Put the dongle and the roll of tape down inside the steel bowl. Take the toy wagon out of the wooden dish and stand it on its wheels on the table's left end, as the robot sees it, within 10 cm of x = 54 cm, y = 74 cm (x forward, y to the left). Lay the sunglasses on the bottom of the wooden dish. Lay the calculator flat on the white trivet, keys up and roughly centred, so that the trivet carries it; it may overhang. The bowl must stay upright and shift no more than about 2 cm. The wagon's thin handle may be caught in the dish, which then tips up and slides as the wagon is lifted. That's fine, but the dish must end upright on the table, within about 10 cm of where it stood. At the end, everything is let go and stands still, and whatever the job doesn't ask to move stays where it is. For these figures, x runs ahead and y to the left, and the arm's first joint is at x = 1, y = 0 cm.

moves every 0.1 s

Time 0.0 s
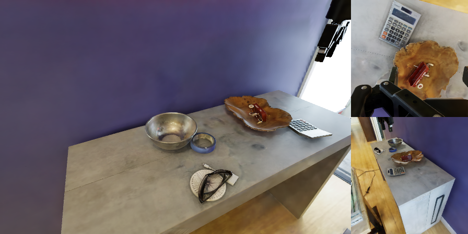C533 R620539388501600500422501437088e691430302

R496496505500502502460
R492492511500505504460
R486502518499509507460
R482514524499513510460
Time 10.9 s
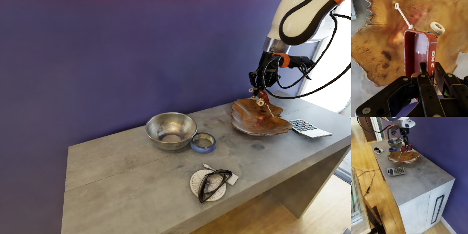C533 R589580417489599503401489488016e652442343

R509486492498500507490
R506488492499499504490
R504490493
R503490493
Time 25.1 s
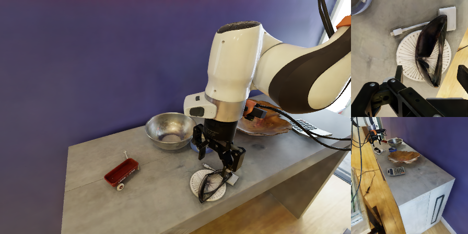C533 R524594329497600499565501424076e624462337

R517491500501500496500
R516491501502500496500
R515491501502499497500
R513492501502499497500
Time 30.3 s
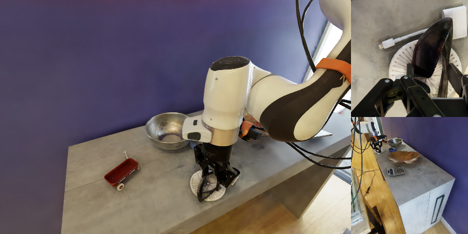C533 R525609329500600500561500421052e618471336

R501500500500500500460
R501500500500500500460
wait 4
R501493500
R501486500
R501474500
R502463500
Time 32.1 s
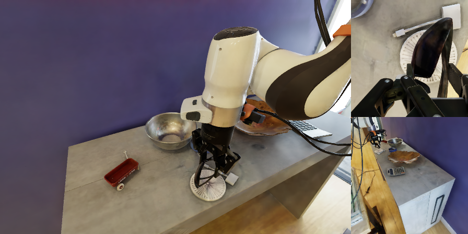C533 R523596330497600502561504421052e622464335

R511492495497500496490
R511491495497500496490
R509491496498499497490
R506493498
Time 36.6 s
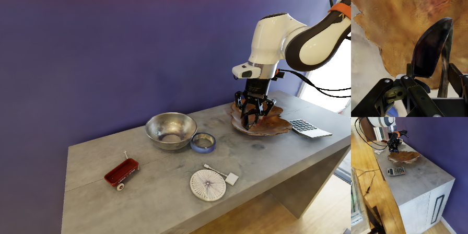C533 R572593388501600499575498434052e650449354

R531508531501495501490
R530511532501496502490
R529515532501496502490
R527517530501496502490
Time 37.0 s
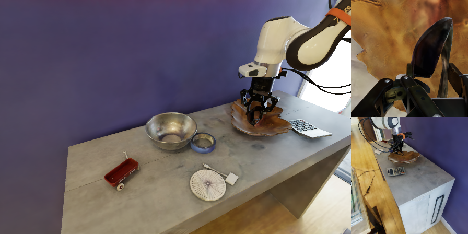C533 R582596398501600499577498436052e653450357

R519515522501496501490
R515515518501496501490
R511514516502496501490
R509514516502496501490
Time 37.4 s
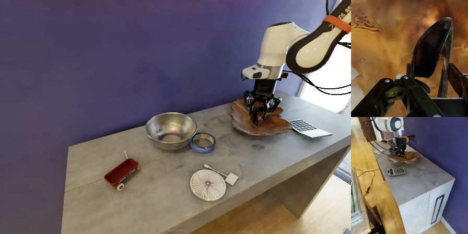C533 R587600403501600498578498438052e655451360

R507512514502497501490
R504512512502497501490
R501512510502497501490
R499512509502498501490
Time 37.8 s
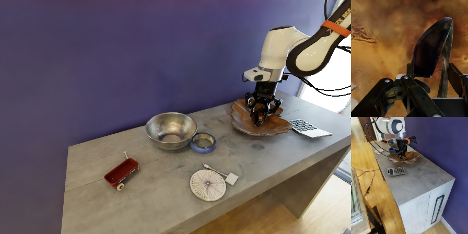C533 R589603405501600498579498439052e655453362

R498513508
R498510508
R497511507
R497511506
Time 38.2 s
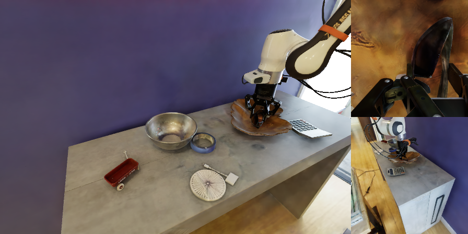C533 R590605406501600498579498439052e654455364

R496510506
R496508505
R496505505
R496505505502498501520
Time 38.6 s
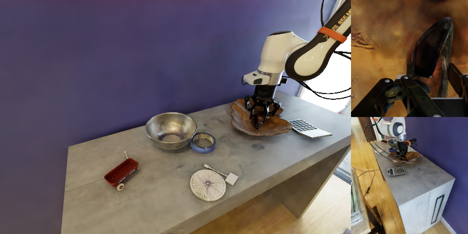C533 R590606406501600498579498439052e654455364

R497505505502498501520
R497505505502498501520
R497504504501499500513
R498502502
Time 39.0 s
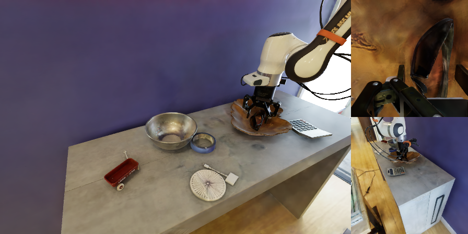C533 R589608407500600499580500440072e654456365

R498500501
hold
hold
hold
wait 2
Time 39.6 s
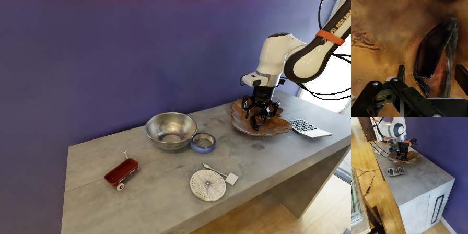C533 R589608407500600499580500440072e653457365

hold
hold
hold
hold
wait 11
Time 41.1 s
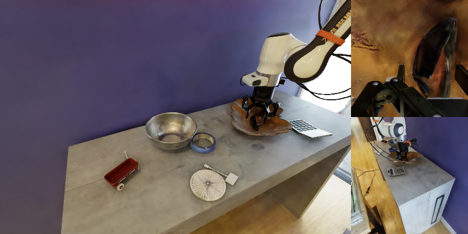C533 R589608407500600499580499440072e653456365

R500491500
R500484499
R498472495500500501500
R495462490499500502500
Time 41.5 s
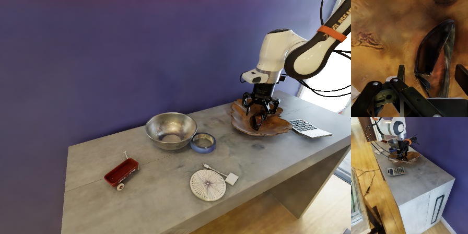C533 R588603408501600501580500440072e654454363

R492458481497501503500
R491457475495502504500
R488463468494501504475
R486469464494500505475
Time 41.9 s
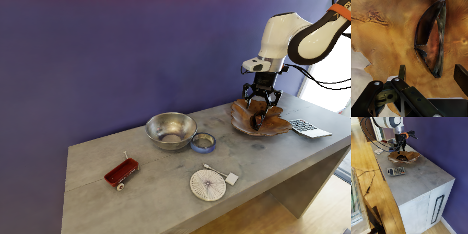C533 R584592402499600499579500438064e658448357

R483478461493500505477
R482484459493500506488
R480491459493500506500
R479495459494500506500
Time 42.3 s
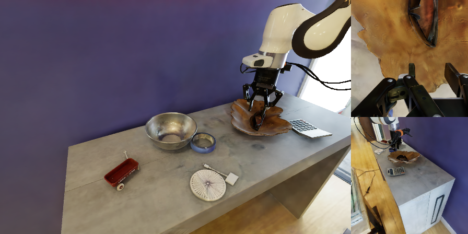C533 R578587390496600494578499438046e658445353

R478497460494500506500
R476498461494501506500
R473498461495502506500
R471499461495503507500
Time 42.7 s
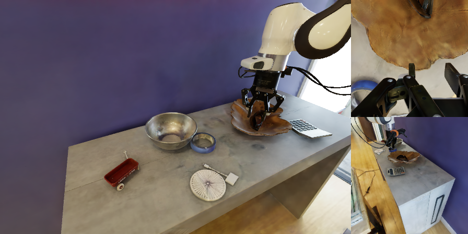C533 R572586378494599488579498439046e657444351

R469500460495503507500
R469502460495503508500
R468504460495504508500
R467506461494504508500
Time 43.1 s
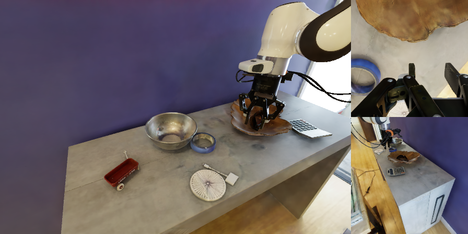C533 R566586366491598485579498438046e655444350

R466508461494504508500
R466509461494504508500
R465511461494504508500
R465512461493504508500
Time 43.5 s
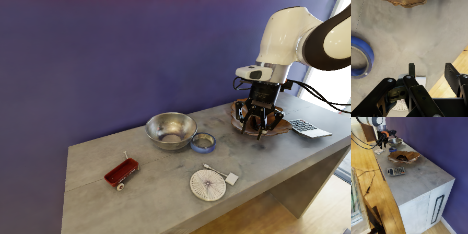C533 R559588354487597482578499437046e651446350

R472510473494504507500
R473510476494504507500
R474509480495504507500
R473509481495504507500
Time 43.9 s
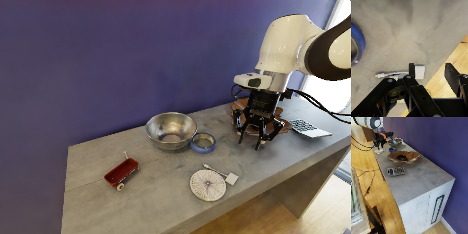C533 R555591346484596479577499437046e648449350

R476507485496504506500
R476506487496504505500
R477506490496504505500
R477506492496504505500
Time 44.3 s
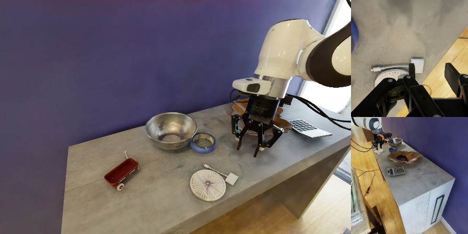C533 R552592341483596477577499436046e646450351

R478506493496503505500
R479506494496503505500
R481505497497503505500
R481505497497504505500
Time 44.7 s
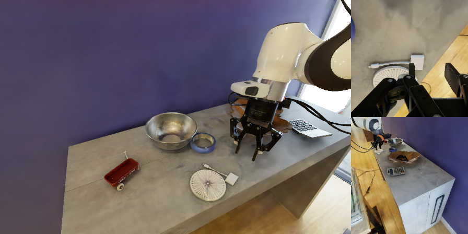C533 R551594339482595476577498436046e644452352

R481505496497504505500
R482505496497504505500
R483504498497503504500
R484503500498503504500
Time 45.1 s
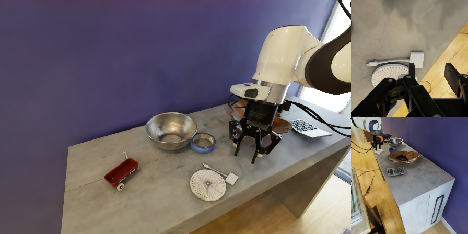C533 R550594337481595475577498436046e643452352

R484502502498503504500
R485502502498503504500
R486502502498503504500
R488502502498503503500
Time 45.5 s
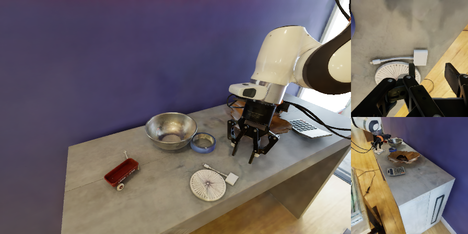C533 R547594337479594475575499434046e643453352

R492502501499501502500
R495502501
hold
hold
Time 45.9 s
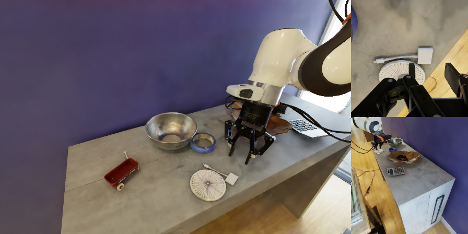C533 R545595338478594474575499433046e642455353

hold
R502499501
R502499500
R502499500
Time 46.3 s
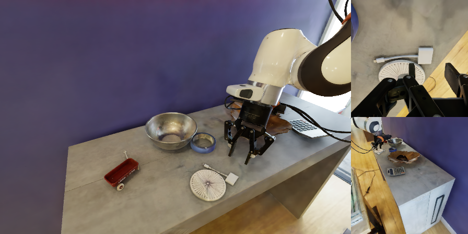C533 R545595338478594474575500434046e641455353

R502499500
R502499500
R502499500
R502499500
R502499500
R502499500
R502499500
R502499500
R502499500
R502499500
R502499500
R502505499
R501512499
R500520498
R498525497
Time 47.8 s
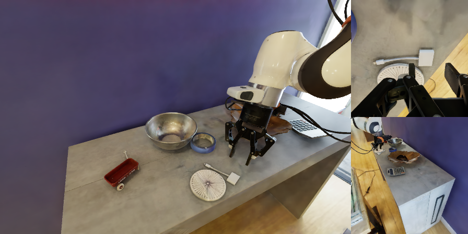C533 R546597338478594475575500434046e641455353

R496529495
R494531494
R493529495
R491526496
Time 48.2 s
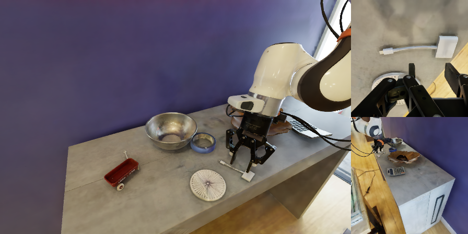C533 R548603337479594475575500434046e637458353

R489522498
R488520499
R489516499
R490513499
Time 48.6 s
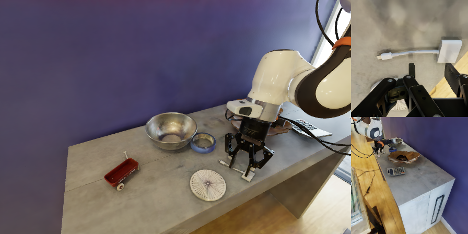C533 R547607336478594475575499434046e635461354

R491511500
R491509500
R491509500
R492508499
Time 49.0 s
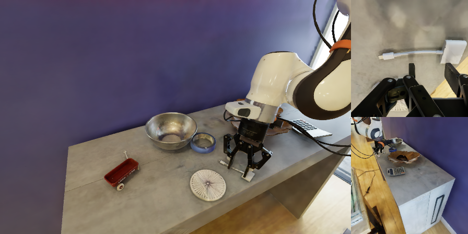C533 R546608336478594475576500435046e635462354

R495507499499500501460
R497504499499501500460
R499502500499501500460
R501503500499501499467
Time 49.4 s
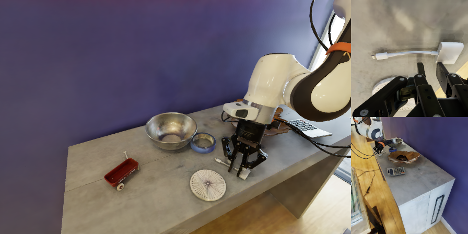C533 R544608336477594475576501435018e634464355

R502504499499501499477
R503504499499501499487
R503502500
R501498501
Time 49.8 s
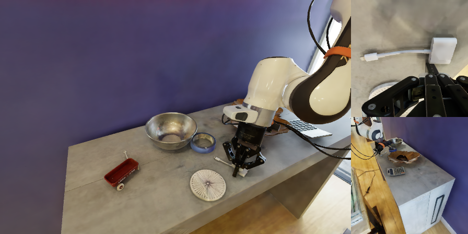C533 R545610336478594474576499435000e633465356

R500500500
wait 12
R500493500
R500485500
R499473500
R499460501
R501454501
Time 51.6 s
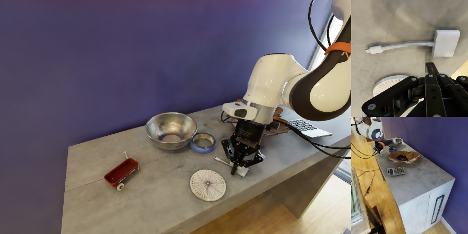C533 R543607336476593473575501434000e635464356

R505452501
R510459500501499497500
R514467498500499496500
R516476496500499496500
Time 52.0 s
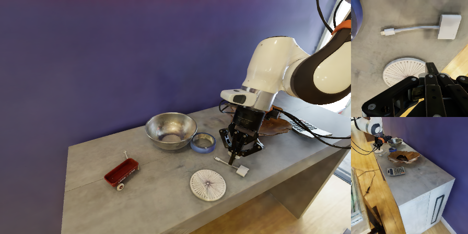C533 R540598337475593474576502435000e638459355

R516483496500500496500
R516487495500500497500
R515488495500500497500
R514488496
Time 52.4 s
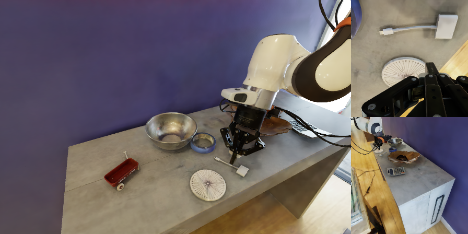C533 R541597337476593473576501435000e639458355

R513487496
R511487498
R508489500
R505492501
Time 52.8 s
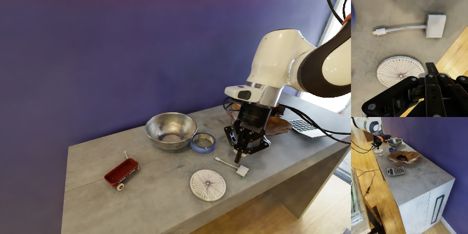C533 R544595336478594473575499434000e641455353

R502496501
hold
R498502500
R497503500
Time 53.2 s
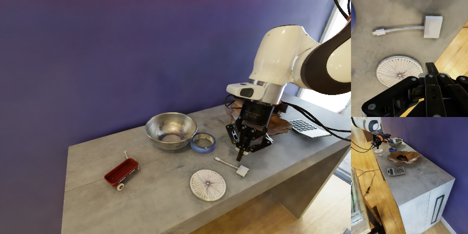C533 R545594336478594474575499434000e642454352

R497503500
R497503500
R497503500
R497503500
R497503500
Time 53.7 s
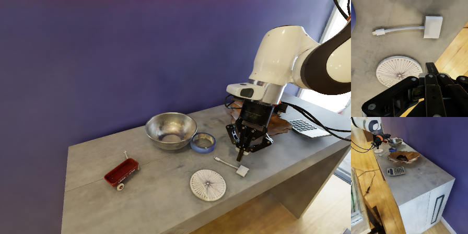C533 R545594336479594474576499435000e642454352

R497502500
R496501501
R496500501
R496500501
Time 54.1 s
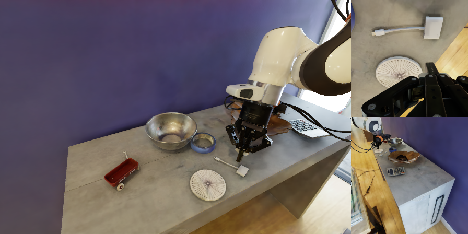C533 R545594336479594474576499435000e642454353

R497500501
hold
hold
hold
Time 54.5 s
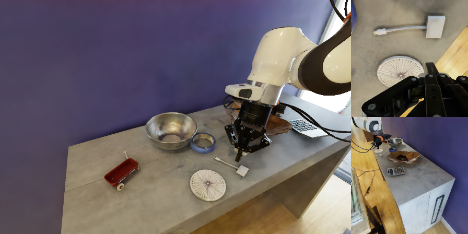C533 R544594336478594473576499435000e641455353

hold
R501500500500505499540
R502500500500509498540
R503500501501516496540
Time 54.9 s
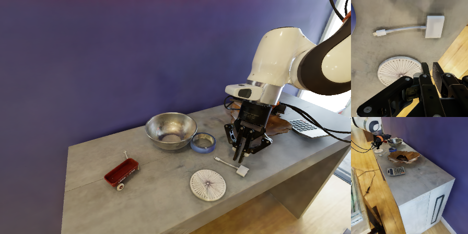C533 R545595336478594473574498432017e641455352

R504500502502522494540
R505499502502526494534
R505495502503528493525
R507493503503529493515
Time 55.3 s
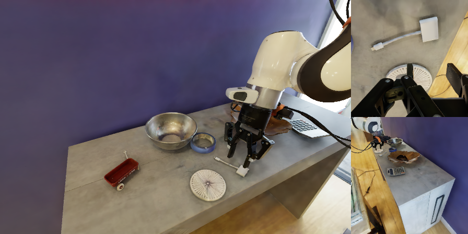C533 R545597336479595477556493418054e638454348

R509492504504530493505
R510492504504530493500
R511492503503530493500
R512492502503530494500
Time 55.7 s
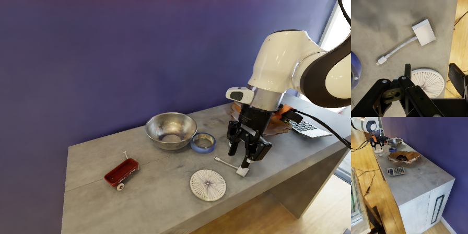C533 R545597337481597485532491406056e636452340

R513492502503530494500
R514493503503530493500
R514493502502530493500
R514493501502529493500
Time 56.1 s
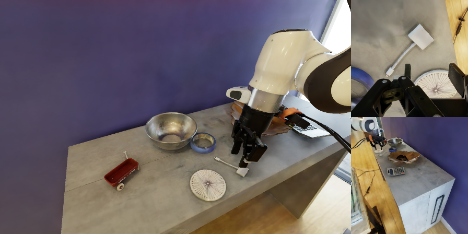C533 R546597339483598491504492400056e634451334

R515493501501529492500
R516493501501529492500
R515492501501530492500
R514492501501530492500
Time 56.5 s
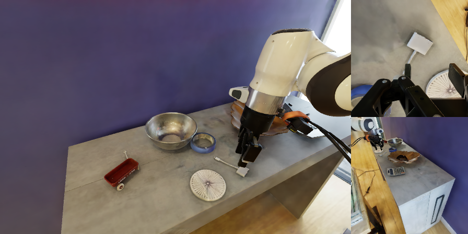C533 R548597339488599496477493403056e633450328

R513492500501530491500
R512493500501529491500
R510493501501529491500
R509494501501527492500
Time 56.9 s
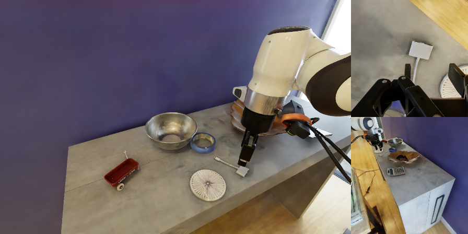C533 R550597340494600499452496412056e633449324

R509494501501525493500
R508495501501520494500
R508496500500516495500
R506496500500511496500
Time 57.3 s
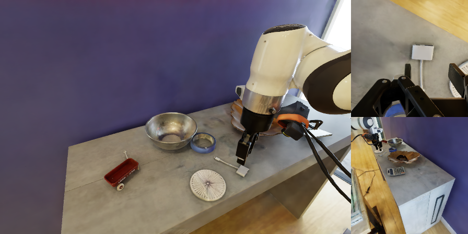C533 R551596340498600500438499422056e632449322

R506497500500507497500
R505497499500505498500
R505497499501504498500
R505497499501504498500
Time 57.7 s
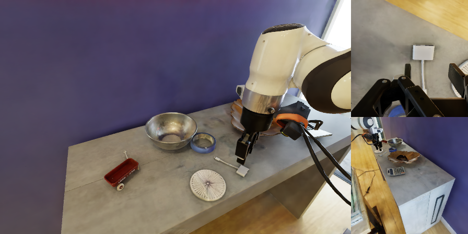C533 R551596340499600500435499424056e632449322

R505497499501503498500
R504497499
R502497500
R502497501
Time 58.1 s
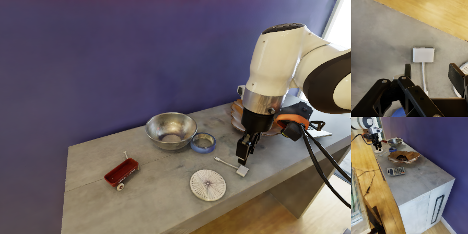C533 R552596340500600500433500426056e633449321

R501498501
R501499501
hold
hold
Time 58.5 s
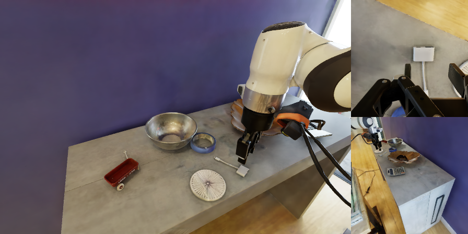C533 R552595340500600500433500425056e633449321

hold
hold
hold
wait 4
R502507500
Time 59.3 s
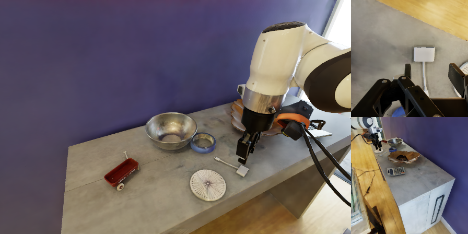C533 R552596340501600501434501425056e633449321

R501514500
R501521500
R499528500
R496532500
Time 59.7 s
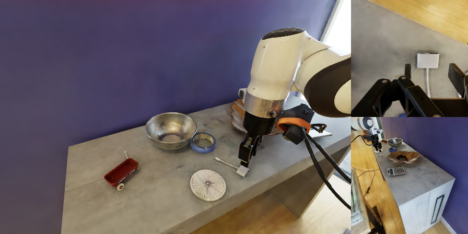C533 R554599340503600500434502425056e631450321

R494533500
R492531500499501503500
R490527500499501503500
R489523501499501503500
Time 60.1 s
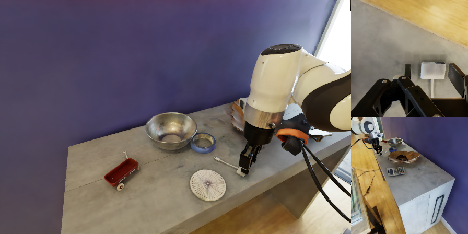C533 R556606340503600501434503425056e628453322

R487520501499501503500
R486515501499501503500
R486512500499501504500
R486509500499501504500
